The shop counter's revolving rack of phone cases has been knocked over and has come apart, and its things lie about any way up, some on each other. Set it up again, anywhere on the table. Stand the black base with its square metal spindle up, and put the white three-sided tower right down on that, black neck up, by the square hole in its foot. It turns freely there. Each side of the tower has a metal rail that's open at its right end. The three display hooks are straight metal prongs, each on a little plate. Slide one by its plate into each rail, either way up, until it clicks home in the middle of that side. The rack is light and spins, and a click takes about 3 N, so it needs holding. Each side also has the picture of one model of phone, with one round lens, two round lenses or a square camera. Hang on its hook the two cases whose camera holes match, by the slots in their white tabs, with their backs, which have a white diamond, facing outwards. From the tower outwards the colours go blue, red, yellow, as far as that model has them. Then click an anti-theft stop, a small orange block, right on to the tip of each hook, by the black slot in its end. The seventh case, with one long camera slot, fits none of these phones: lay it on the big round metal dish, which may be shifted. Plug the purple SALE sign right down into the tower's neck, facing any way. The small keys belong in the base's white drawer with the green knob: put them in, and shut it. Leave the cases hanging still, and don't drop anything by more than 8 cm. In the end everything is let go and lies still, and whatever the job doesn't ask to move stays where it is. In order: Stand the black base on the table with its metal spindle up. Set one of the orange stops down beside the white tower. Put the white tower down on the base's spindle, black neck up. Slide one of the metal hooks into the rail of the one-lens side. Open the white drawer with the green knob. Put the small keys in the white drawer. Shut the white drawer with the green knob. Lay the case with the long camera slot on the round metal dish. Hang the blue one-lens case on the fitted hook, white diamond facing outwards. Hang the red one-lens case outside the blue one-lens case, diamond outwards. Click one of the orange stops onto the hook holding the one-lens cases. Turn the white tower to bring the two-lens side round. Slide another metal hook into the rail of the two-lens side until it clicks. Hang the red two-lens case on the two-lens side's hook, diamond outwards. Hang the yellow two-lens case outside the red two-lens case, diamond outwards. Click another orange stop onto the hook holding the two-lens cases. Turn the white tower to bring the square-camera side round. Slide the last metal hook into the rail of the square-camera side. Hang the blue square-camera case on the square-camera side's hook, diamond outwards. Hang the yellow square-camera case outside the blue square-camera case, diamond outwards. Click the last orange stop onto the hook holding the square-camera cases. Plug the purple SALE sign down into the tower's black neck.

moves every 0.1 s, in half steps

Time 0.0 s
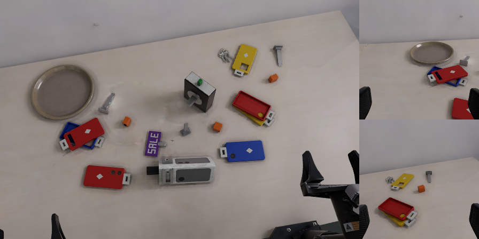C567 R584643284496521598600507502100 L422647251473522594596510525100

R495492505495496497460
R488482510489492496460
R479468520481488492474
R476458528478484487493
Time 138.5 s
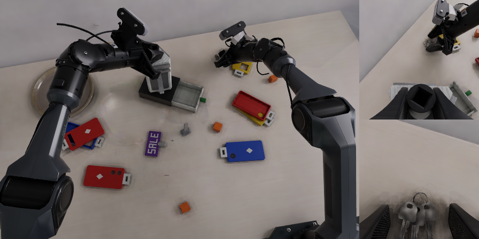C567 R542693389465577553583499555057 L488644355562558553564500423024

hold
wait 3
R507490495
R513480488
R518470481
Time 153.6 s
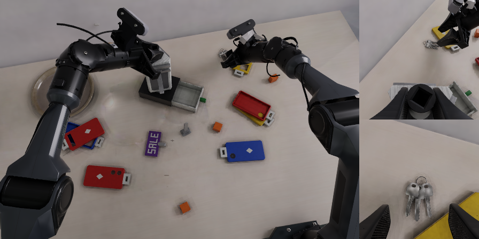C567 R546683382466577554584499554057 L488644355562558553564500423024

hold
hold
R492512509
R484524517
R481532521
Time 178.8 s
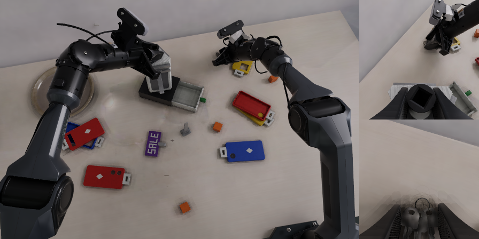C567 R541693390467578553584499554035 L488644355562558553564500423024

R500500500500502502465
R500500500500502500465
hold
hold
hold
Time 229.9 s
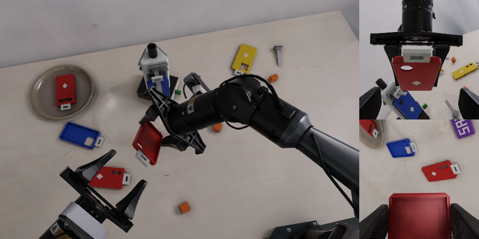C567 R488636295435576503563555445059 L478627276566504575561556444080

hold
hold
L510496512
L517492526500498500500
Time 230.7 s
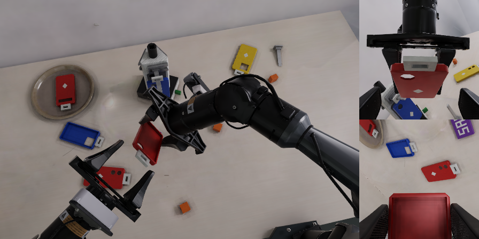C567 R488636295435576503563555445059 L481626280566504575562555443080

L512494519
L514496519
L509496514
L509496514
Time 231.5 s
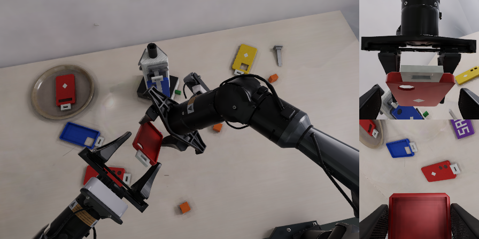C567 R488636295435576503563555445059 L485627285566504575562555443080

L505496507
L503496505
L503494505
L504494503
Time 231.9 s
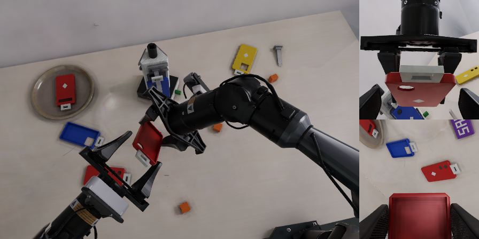C567 R488636295435576503563555445059 L485627285565504575562555443080

L502494502
L502496502
hold
hold
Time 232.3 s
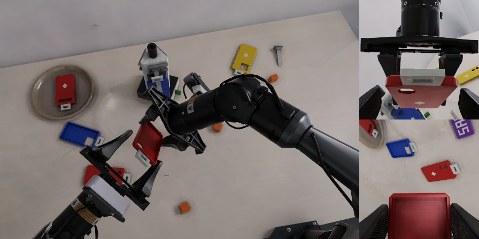C567 R488636295435576503563555445059 L485626285565504576561556444080

hold
hold
L500498500500500500460
L500498500500500500460
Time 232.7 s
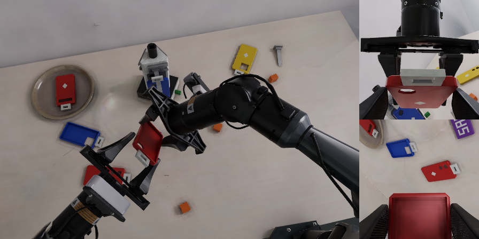C567 R488636295435576503563555445059 L485626285565504576561556444063

L500498500500500500460
L500498500500500500460
L500498500500500500460
L500498500500500500460
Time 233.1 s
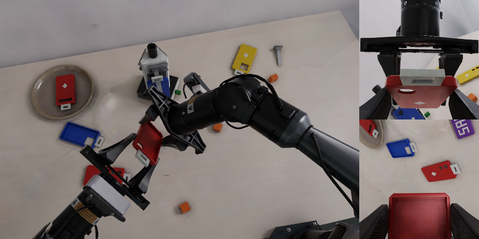C567 R488636295435576503563555445059 L485626285565504576561556444060

hold
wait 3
R500500498500500500522
R500502498500500500522
R500502498500500500518
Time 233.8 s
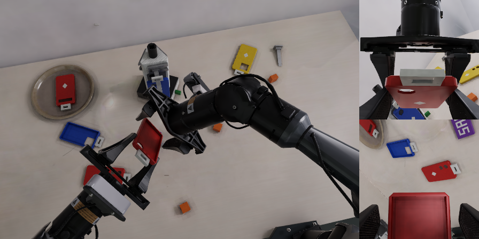C567 R488636295435576503563555445078 L485626286565505576561556444060

hold
hold
hold
hold
R510488502
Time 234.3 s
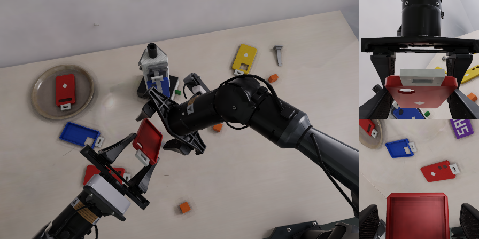C567 R488636295436576503563555445080 L485626286565505576561556444060

R520476502
R531462500
R541450500
R548440506502502502500
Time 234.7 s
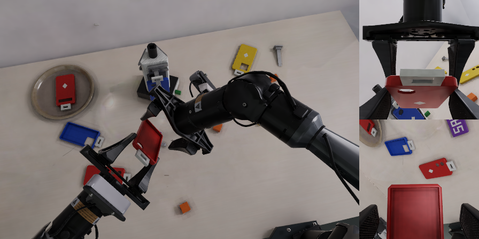C567 R491633294436577501564554445080 L485626286565505576561556444060

R553434509502504502500
R553452531496516507500 L500484502503500496490
R548470553490526510500 L499468504505500495490
R543494570483536513500 L499452506510500492490
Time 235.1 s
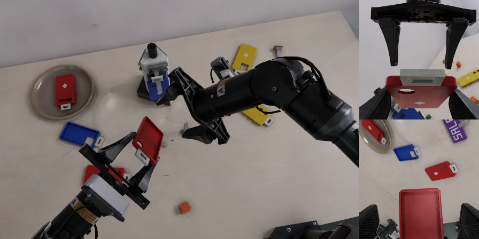C567 R499626298434575505559555441080 L485624286565503576562555444060

R539508576481540514500 L499442506510500492490
R525512558483530513500 L496456507508498493490
R522518560485530513500 L496446507508498491490
R525524565485532513500 L494436507508498491490
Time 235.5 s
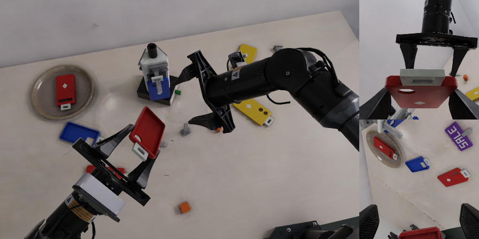C567 R505627309431571511542552426080 L486614286566494575565556448060

R526524563485530511500 L492436507508498491490
R526524561485530511500 L491432506506498489490
R529524559485530511500 L489428506506496489490
R530526561485532511500 L487420505506496489490
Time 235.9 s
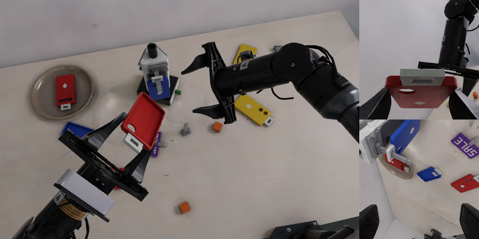C567 R508631316429569516529549418080 L486602286566486574568554450060

R523518546490524508500 L487446505504496493490
R525520546490524508500 L483448505498496489490
R531522549488528510500 L478442506495494487490
R537528559485532511500 L474426507493492484490
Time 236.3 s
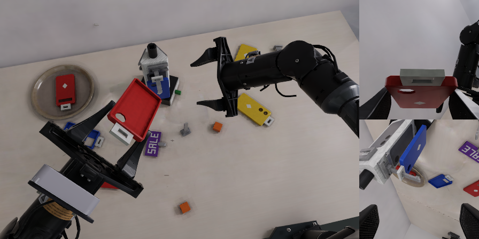C567 R513635324429567522515544412080 L483589286563479575573550452060

R528522545490526508500 L480448506494494489490
R533526548490528508500 L474468515486490487490
R544530554488532510500 L468480524477488483490
R544530554488532510500 L468484526475486485490
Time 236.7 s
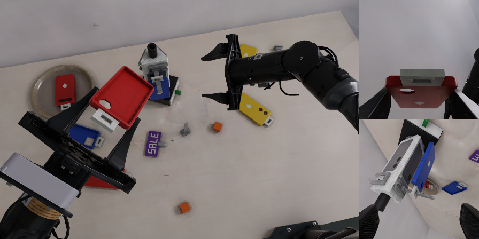C567 R518639331430566528500539408080 L480582288559478578578540452060

R550534555485534511500 L469500530471486484490
R554538556485536511500 L470516537468486485490
R551534549488534510500 L474524536470486488490
R557538549488536510500 L476536538468486489490
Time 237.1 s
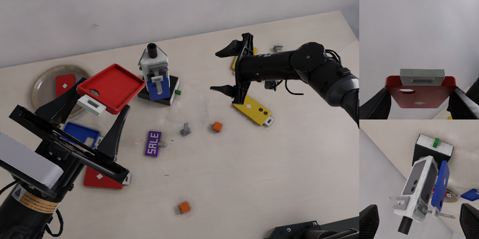C567 R526645338433565535483533407080 L476582291552485584584525452060

R561540549488538510500 L477548542466484489490
R558536547488534510500 L480550539467486491490
R560538545488534510500 L480556539467484491490
R567540542486536509500 L484560539465484491490
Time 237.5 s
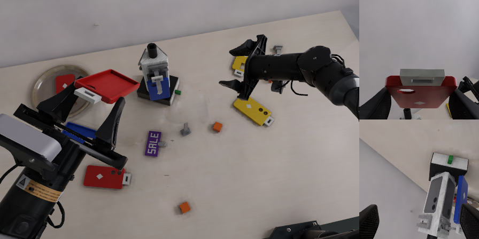C567 R534651345437565543466526410080 L473589297545496589589512456060

R564540538488534508500 L486558536469486493490
R566542536488536508500 L486564538467486491490
R571544533486538509500 L488570536467484493490
R567542530488536508500 L491566533469486493490
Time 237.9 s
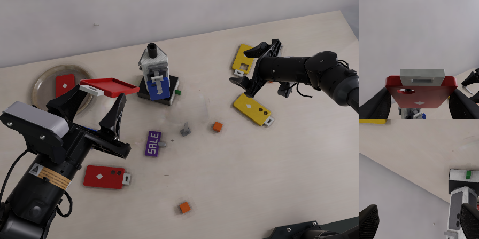C567 R544657350444566549450520416080 L471598302538509592592501461060

R572544527488536508500 L491572533466484495490
R574546526486538507500 L491574533465482493490
R571544523488536508500 L492572529468484495490
R574546519486536507500 L496578528468482497490
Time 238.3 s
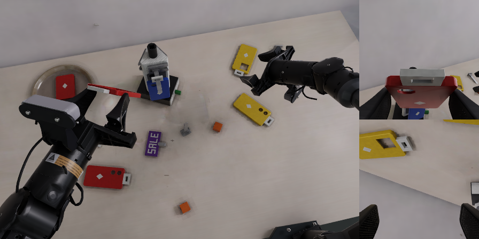C567 R553663353450568554436514424080 L470607305532522592595492469060

R578548516486538507500 L499582526468480497490
R575546513489536506500 L501578525470482498490
R576548508487536505500 L503582525469480500490
R579550504487536505500 L507586526471478502490
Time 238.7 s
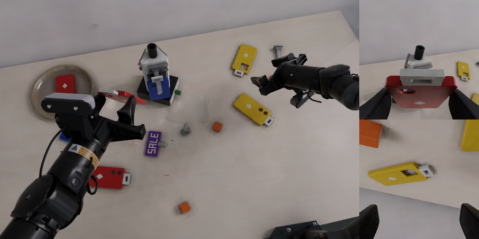C567 R565671355460571558423508437080 L471621309524538589597484481060

R575548503487536505500 L507584524473478505490
R574548499489536506500 L510584520474478505490
R572548497489536506500 L514586519476478509490
R575548493487536505500 L518588520476476509490
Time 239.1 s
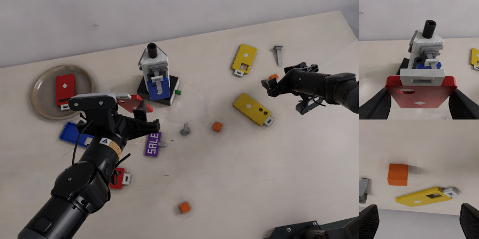C567 R576679355469574560412502452080 L475634312514551585598483494060

R556534495491526504500 L509562514484482509490
R533520497495516503500 L512560513488482510490
R516508499497508504500 L520566512487482512490
R508506500 L530576514487480514490
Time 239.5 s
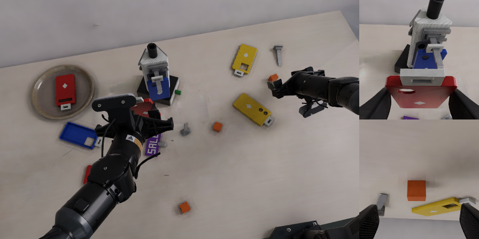C567 R581681354474575560409501459080 L480645314506558581599485503060

R508506500 L516558510491484512490
R508504500 L518554510495484513490
R506504499 L526556512497484516490
L534566513498482518490
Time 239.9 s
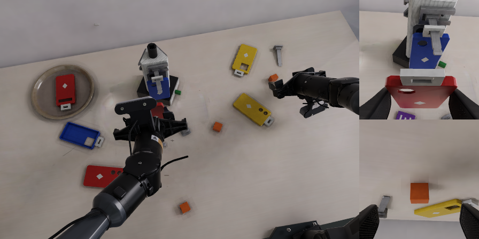C567 R582682354474576560408500460080 L484653316499561579599489510060

L521548508499488514490
L515540515501490513490
L514532523501492513490
L513530527503490513490
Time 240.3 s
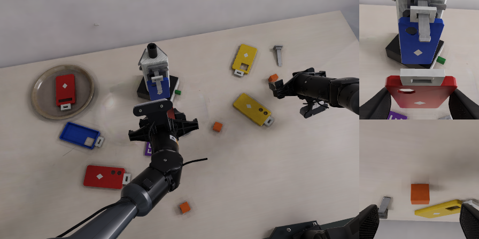C567 R582682354474576560408500460080 L490662319492561579599494515060

L508526520501492513490
L496516520502494511490
L487506522502496509490
L483500521500496508490
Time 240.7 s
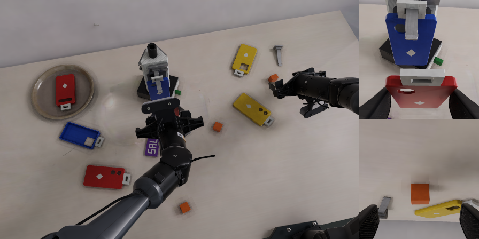C567 R582682354474576560408500460080 L493664322490561579599495516060

L481500523500496508490
L479502522500496508490
L479504520498496508490
L480506518498496508490
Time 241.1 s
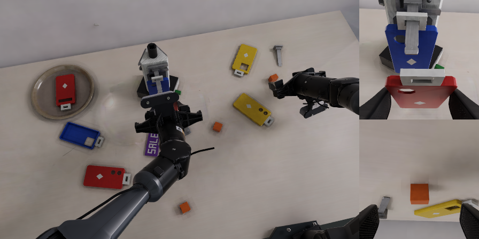C567 R582682354474576560408500460080 L492663325489560579599496516060

L482506517498498508490
L483506511499498506490
L487508505499498506490
L487508501499498506490
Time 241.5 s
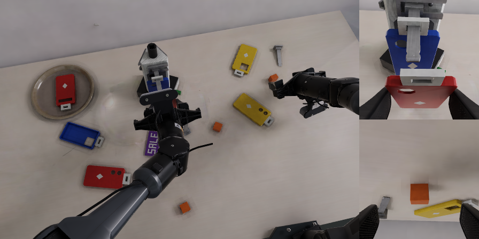C567 R582682354474576560408500460080 L491663326489560579599496516060

L487506501499498506490
L487506501499498506490
L487506501499498506490
L487506501499498506490
L489504502
L492502500
L494500501
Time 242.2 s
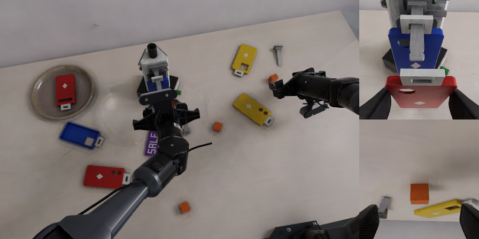C567 R582682354474576560408500460080 L490664327488560579599498517060

hold
hold
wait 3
L499500506
L494500511500498502490
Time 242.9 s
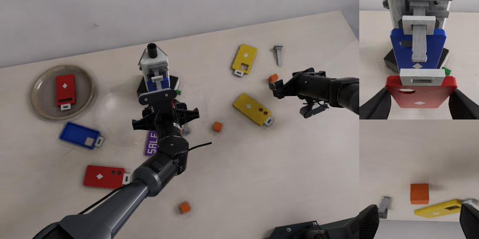C567 R582682354474576560408500460080 L490664327487560579598499517060

L494500511
L496498507
hold
hold
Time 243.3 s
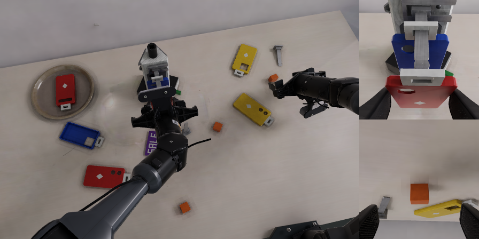C567 R582682354474576560408500460080 L489664328486560579598500518060

hold
hold
L500500502
L499500504
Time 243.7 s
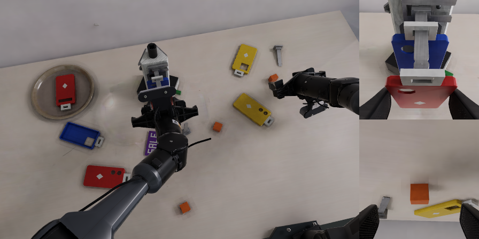C567 R582682354474576560408500460080 L489664328486560579598500518060

L499500506
L498500508
L500500510
L500500512
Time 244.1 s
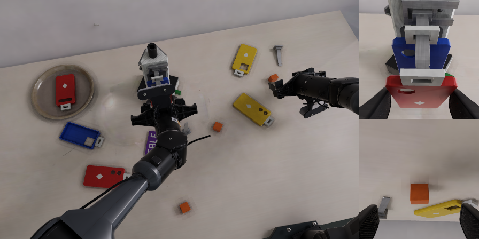C567 R582682354474576560408500460080 L488664330485560579598500518060

L500500508
L501500504
hold
hold
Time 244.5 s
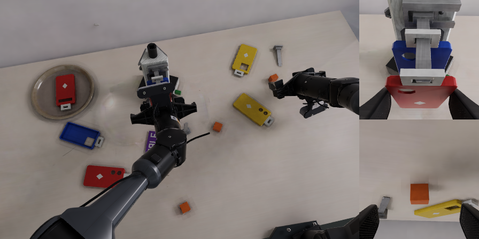C567 R582682354474576560408500460080 L488664331485560579598500519060

hold
hold
hold
hold
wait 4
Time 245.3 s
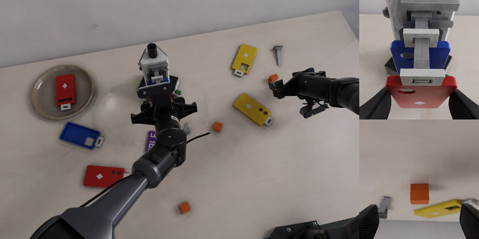C567 R582682354474576560408500460080 L488664331486560579598500518060

R494510511500500500465 L498500512
R488520520500498498465 L497498526
R485526525502498498480 L493498533
R486524526 L493498533
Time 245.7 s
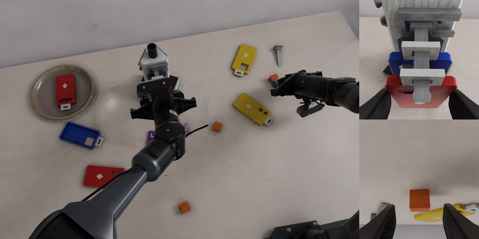C567 R581686356473576560408498461046 L488664335486560579598500518060

R492516521 L496498522
R494512517 L498500510
R494512517
R494512517
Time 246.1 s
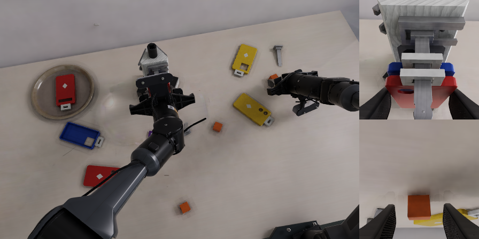C567 R580688359473575560408498461046 L487664337485560579598500518060

R495508513
R496508511
R495508513
R495510515
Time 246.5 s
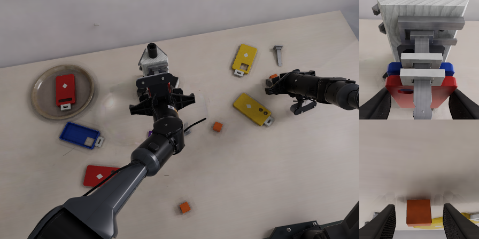C567 R579690360473575560408498461046 L487664337486560579598500518060

R495510513
R498506510
R499502506
R499500506
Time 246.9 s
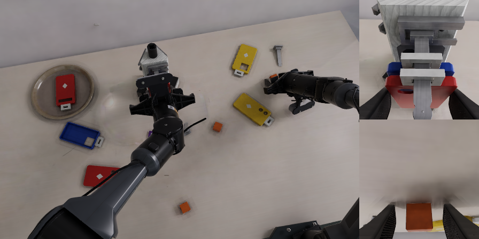C567 R579691361473575560408498461046 L487664337486560579598500518060

R499500504
R499500504
hold
hold
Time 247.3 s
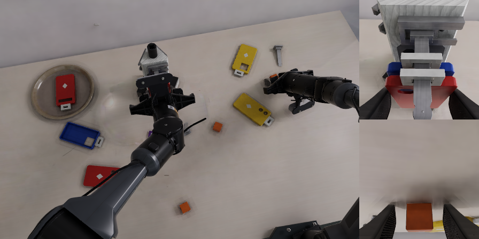C567 R578691361474575560408500460046 L487664337486560579598500518060

hold
hold
hold
hold
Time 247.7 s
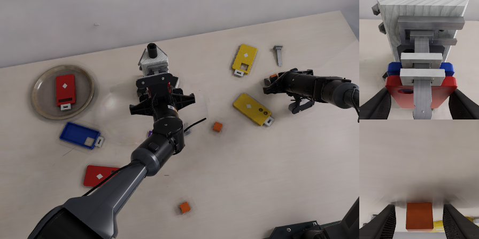C567 R578691362474575560408500460046 L487664337486560579598500518060

R500500500500500500460 L500500500498500500518
R500500500500500500460 L500500500498500500518
R500500500500500500469 L500500500500500500514
R500500500500500500477
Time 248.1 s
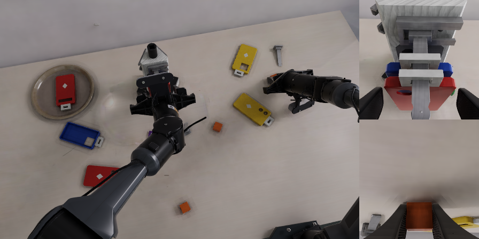C567 R578691362474575560408500460023 L488664337486561578598500518076

R500500500500500500477
R500500500500500500477
hold
R500488500 L502492488
R498476500 L507486475
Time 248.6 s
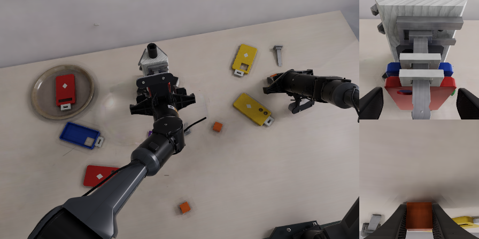C567 R578691362474576560408500460023 L487664336486561578598500518076

R498462500 L509474459
R498448500 L511462447
R498434502 L510442443
R496428501 L508428440
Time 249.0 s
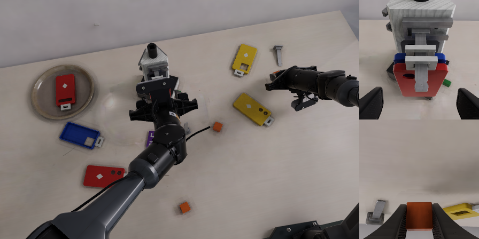C567 R579685362475576560408501461023 L489657330486560579598499518076

R477414503507486495490 L492410468494500499500
R458402506511476488490 L479396492488502500500
R440398504514466480490 L470400516484510501500
R430400502517460477490 L463408529482516500500
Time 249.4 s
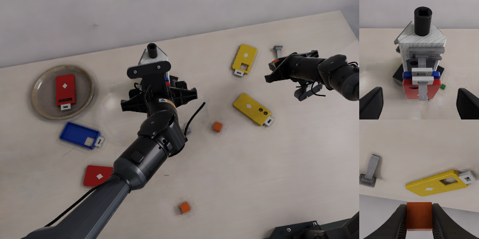C567 R574673363474574562412508453023 L488643329488563577599499516076

R427408497517458475490 L464426533482524500500
R428416493518458473490 L471436533484530501500
R429422489518460473490 L477450532485538501500
R431428486516462473490 L480462528487542501500
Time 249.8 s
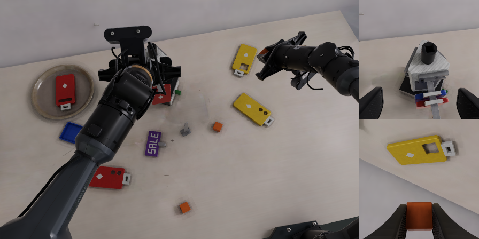C567 R560659363468572562430527433023 L480630336501570571600499500076

R455448489512474480490 L488482518489532502500
R454450484513474478490 L491490514491536502500
R447448481515468477490 L491490514492542500500
R439440477518464471490 L487494514494552501500
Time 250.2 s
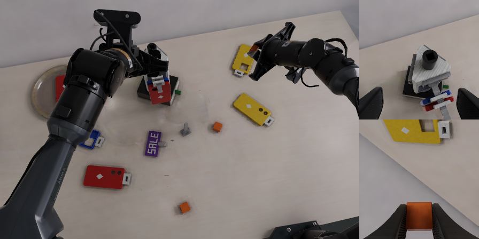C567 R551653361467571562446539426023 L477628340514574566598499479076

R432436474519460469490 L487496512496554499500
R433442470519460467490 L492502509500556498500
R437446469519460467490 L497506505503556496500
R440452465519460465490 L499506504508554493500
